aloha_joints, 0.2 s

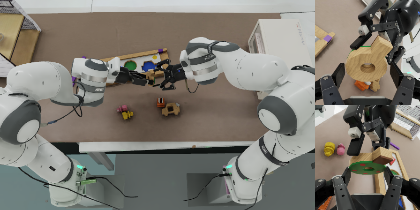R joints 34 -3 -1 -143 100 135 -160, 379 2 138, 3 89 -46, 92 16 37, 66. L joints -42 -8 2 -147 -101 134 94, 371 19 142, 7 -89 -45, -72 -36 60, 78. Camera -241 -13 1200, 42 0 -91, -1 -100 0
[-0.732, -0.141, 0.034, -2.569, -1.771, 2.345, 1.633, 0.89, 0.602, -0.051, -0.009, -2.489, 1.750, 2.363, -2.793, 0.75]

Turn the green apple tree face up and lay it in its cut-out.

[-0.714, -0.215, 0.071, -2.617, -1.698, 2.320, 1.595, 0.88, 0.596, -0.065, -0.014, -2.501, 1.733, 2.357, -2.785, 0.29]
